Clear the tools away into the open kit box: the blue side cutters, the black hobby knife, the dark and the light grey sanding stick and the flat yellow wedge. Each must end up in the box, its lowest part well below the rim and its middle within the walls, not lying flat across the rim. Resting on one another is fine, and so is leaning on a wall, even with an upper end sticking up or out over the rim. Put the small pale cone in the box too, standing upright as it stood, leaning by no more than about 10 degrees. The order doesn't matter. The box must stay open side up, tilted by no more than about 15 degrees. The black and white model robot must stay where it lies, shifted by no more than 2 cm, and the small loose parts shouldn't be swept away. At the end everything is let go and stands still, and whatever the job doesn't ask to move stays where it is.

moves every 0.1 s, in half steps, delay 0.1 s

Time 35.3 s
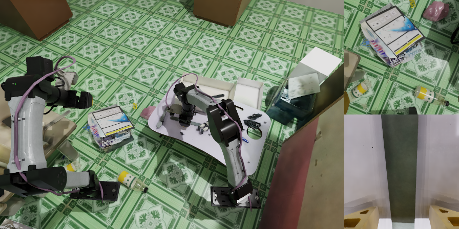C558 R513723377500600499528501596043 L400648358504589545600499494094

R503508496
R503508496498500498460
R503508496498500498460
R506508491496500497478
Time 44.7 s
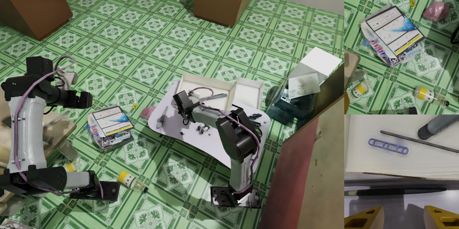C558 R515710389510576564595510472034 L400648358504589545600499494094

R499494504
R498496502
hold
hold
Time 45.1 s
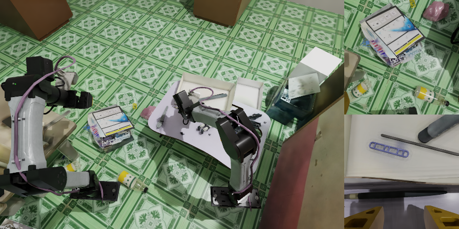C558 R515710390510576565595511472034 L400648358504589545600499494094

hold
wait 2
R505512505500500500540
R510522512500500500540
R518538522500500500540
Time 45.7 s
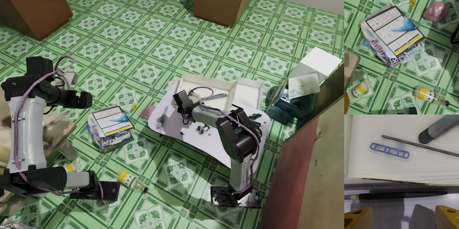C558 R516711391511575565595511471078 L400648358504589545600499494094

R521552525500498498521
R516556522500496498512
R509554514
R501548504500494502500
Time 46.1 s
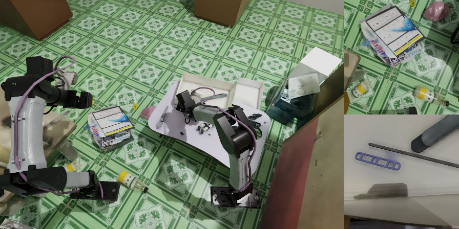C558 R519717396513574566595511470094 L400648358504589545600499494094

R498542500498494502500
R498530498498494502500
R499522494498494502500
R500518492
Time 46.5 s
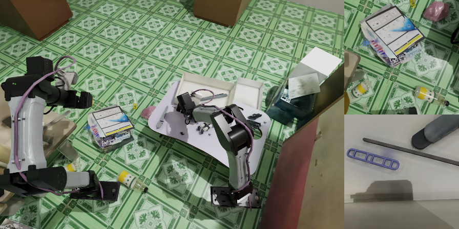C558 R519720397512574566595511471094 L400648358504589545600499494094

R500518490
R500516490496496499500
R500518488494496499500
R500516490494496499500
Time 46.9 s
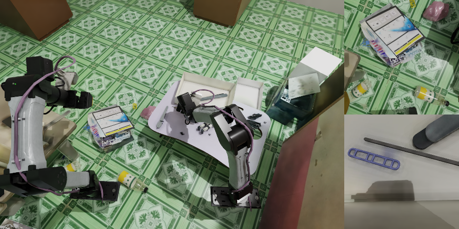C558 R519720396511574567595512471094 L400648358504589545600499494094

R500512492
R501508494
R501508496
R501506496
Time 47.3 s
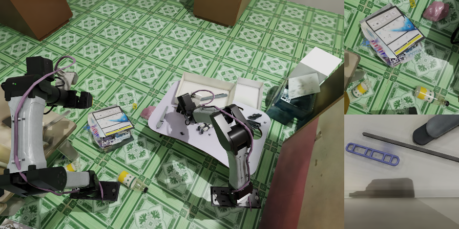C558 R519721396510574566596511473094 L400648358504589545600499494094

R501506494
R501506494
R501506496
R501506496
R501506496
R501506496
R501506496
R501506496
R496504497
R492504498
R486504499
R478504499
R476504495493500503500
R474504488489500506500
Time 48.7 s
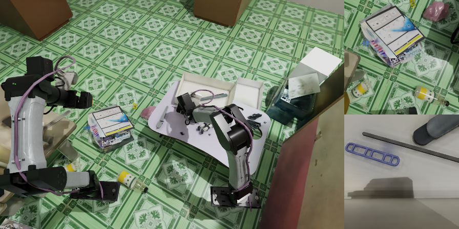C558 R519721396512575565595510472094 L400648358504589545600499494094

R471502482482498509500
R466502475476498509500
R465504472476496509500
R463504472476496509500
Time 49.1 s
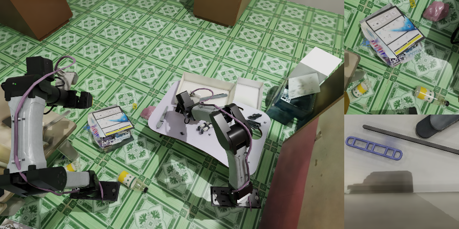C558 R517721395510580559595510471094 L400648358504589545600499494094

R463504470478496510500
R463502472478496508500
R465502472482496509500
R466502477484498507500
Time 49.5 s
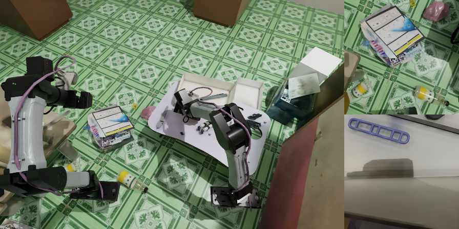C558 R514721392506586551595510471094 L400648358504589545600499494094

R473502482489498506500
R477502485493498505500
R480502488
R480502490
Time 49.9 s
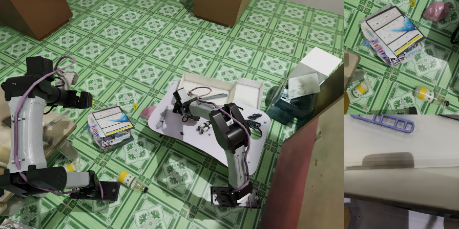C558 R513721391505587548595510471094 L400648358504589545600499494094

R480502490
R480502490
R482500490
R487502493
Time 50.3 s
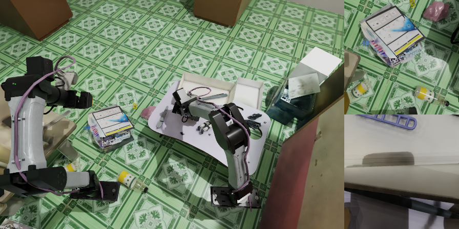C558 R511721390505588548595511471094 L400648358504589545600499494094

R493502496
hold
hold
R492502500
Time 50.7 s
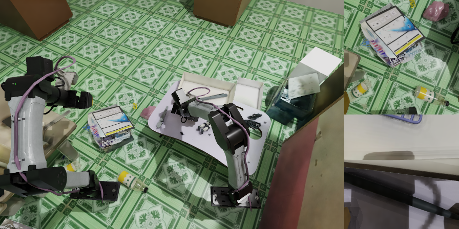C558 R511721390504588547595511471094 L400648358504589545600499494094

R486502499
R478502496
R475502493
R474502488498500500500
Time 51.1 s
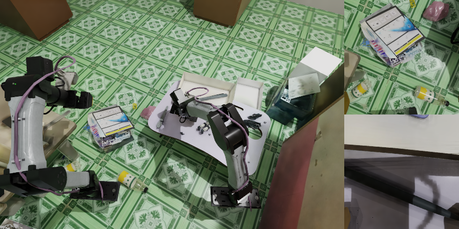C558 R507721388503588547595511472094 L400648358504589545600499494094

R475502485
R477502485
R479502485
R478500487500502500500
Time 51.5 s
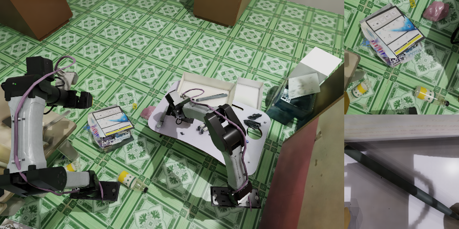C558 R503721386503589546595511472094 L400648358504589545600499494094

R476500489
R475500491
R475500493
R475500495502502500500
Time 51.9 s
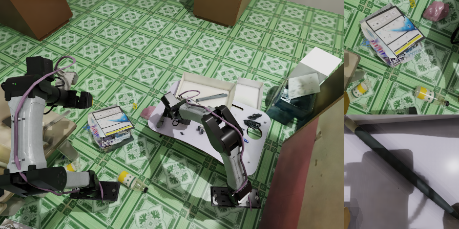C558 R498721383502589545595512472094 L400648358504589545600499494094

R474500497
R472500496
R472500498504502503500
R469500500
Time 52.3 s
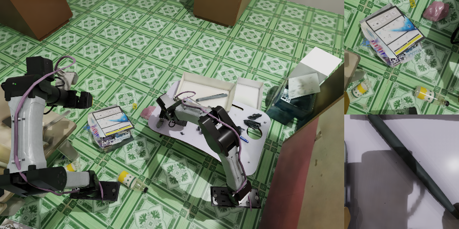C558 R494721382502589545595512472094 L400648358504589545600499494094

R469500502
R473500503
R479500504
R489486506504502499500
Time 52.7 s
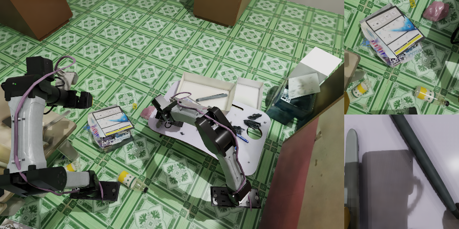C558 R489721381501589545595513472094 L400648358504589545600499494094

R494472507505502495500
R508456510510490490500
R521438517513478484500
R539434528520462484500
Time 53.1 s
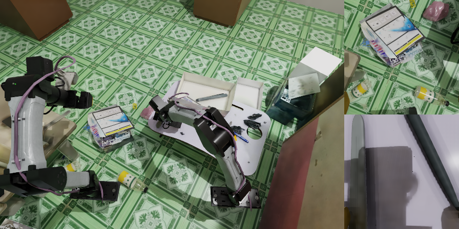C558 R488722378501591542597509478094 L400648358504589545600499494094

R552430537524450482500
R554424544530442486500
R551418560535440489500
R536418561536448493500
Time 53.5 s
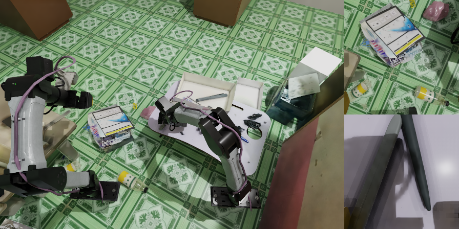C558 R496721377497591541600503500094 L400648358504589545600499494094

R523420558536454495500
R509424553533468499500
R505428546531480500500
R504432542529490500500
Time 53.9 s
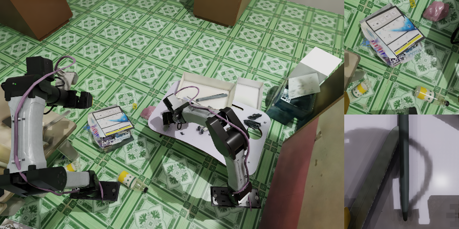C558 R498719379490590543598502519094 L400648358504589545600499494094

R508432540526496501500
R510432541526500501500
R510432541526500501500
R511438537524502501500
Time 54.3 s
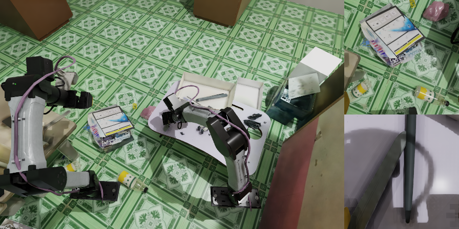C558 R497717380488588546598502522094 L400648358504589545600499494094

R511456527516504499500
R507482514509504498500
R505500505
R502506500
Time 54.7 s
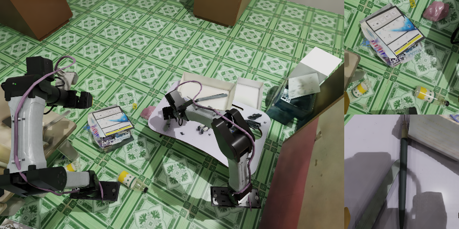C558 R499711384489584553598500521094 L400648358504589545600499494094

R500506500
R498506500
R498506498
R498506500
R498506500
R498506500
R498504500
R498504500
R496516499494502499460
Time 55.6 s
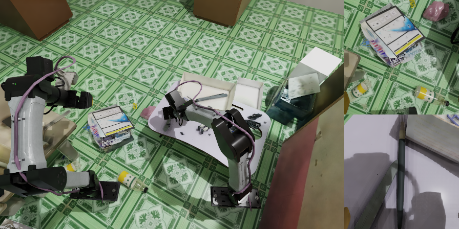C558 R499710384489584554598499520094 L400648358504589545600499494094

R496524499492504500460
R494536499488506500460
R495544495484508499464
R493542496484508499473
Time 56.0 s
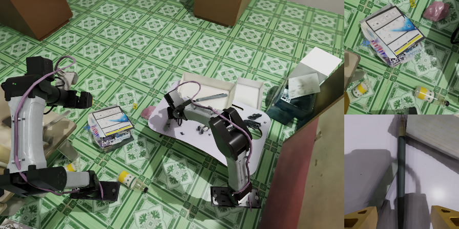C558 R498715385492586550598499518024 L400648358504589545600499494094

R495540495484508499491
R498526491488504500500
R498514491492502500500
R498506491494502501500
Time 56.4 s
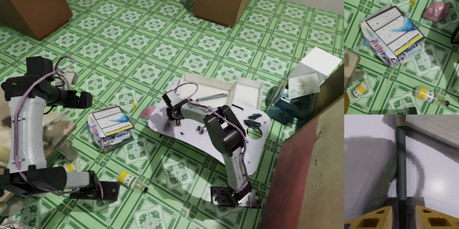C558 R498719385494588546599499515020 L400648358504589545600499494094

R497504493
R499504496
R499506496
R499506496
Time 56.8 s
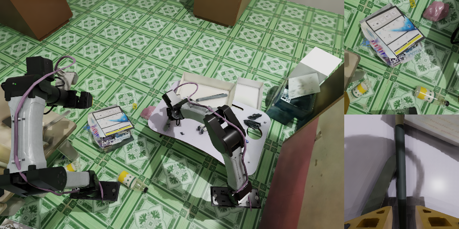C558 R498719385494589546599499514020 L400648358504589545600499494094

R499504496
hold
hold
hold
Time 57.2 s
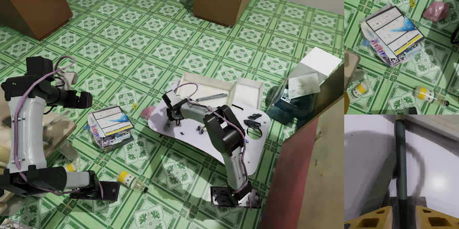C558 R498719384494589544599499514020 L400648358504589545600499494094

hold
R499506504
R499512506
R498518508
R498520510
R495516513
R493512515
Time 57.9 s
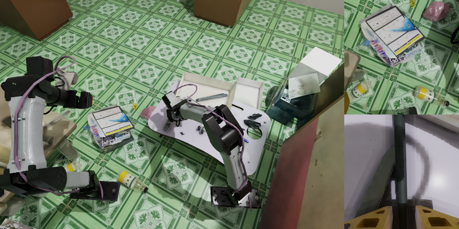C558 R498723384495590543599499514020 L400648358504589545600499494094

R495510513
R498510510
R501510506
R501510504
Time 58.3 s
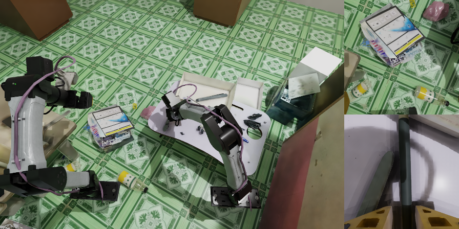C558 R497723386494589545599500514020 L400648358504589545600499494094

R502510502
R504510503
R504510501
R504508499
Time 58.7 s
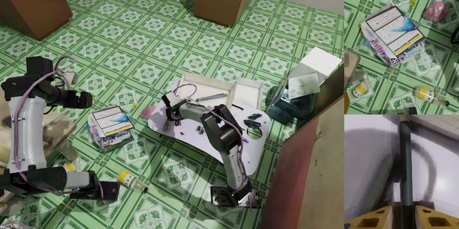C558 R496723386493589546599500514020 L400648358504589545600499494094

R505510497
R505508497
R503508495
R503508495
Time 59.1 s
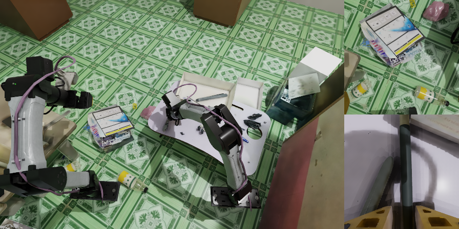C558 R496723387493589546599500514020 L400648358504589545600499494094

R503508495
R503508495498498500481
R503508495498500500481
R504508493496500499493
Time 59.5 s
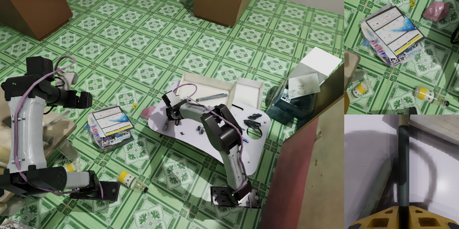C558 R497723387493588546599500515007 L400648358504589545600499494094

R502508492496500499494
R502508492496500499494
R504506493
R504504493
R497486493
R491468492
R477426493
R464384495
R457340501504496501494
